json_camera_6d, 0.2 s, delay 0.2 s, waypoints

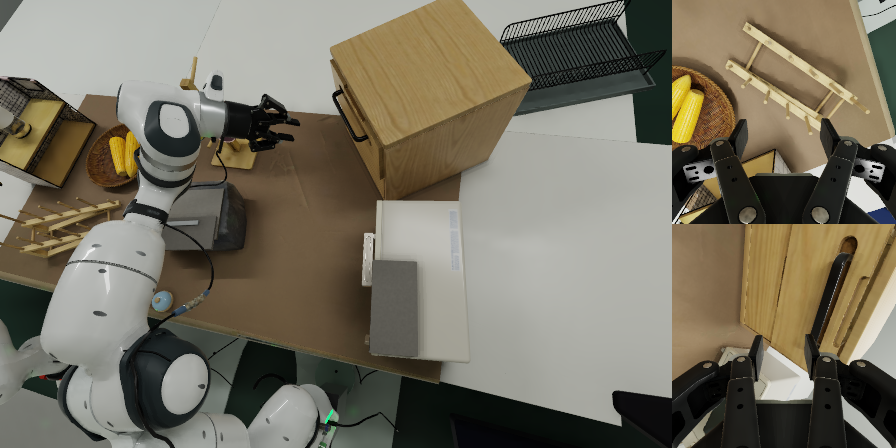R -107 -228 762, 82 -2 58, 42 -67 -61, 40. L -933 -82 841, 15 34 93, -63 76 -17, 70. Camera 921, -15 -34 -93
{"right": {"position": [-0.107, -0.228, 0.762], "rotation": [-0.400, -0.742, 0.539, 0.416, -0.671, -0.614], "gripper": 0.040}, "left": {"position": [-0.933, -0.082, 0.841], "rotation": [0.759, 0.562, -0.328, -0.632, 0.756, -0.169], "gripper": 0.070}}

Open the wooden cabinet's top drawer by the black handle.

{"right": {"position": [-0.051, -0.261, 0.758], "rotation": [-0.380, -0.834, 0.400, 0.466, -0.546, -0.697], "gripper": 0.040}, "left": {"position": [-0.933, -0.081, 0.842], "rotation": [0.761, 0.560, -0.327, -0.631, 0.756, -0.174], "gripper": 0.070}}
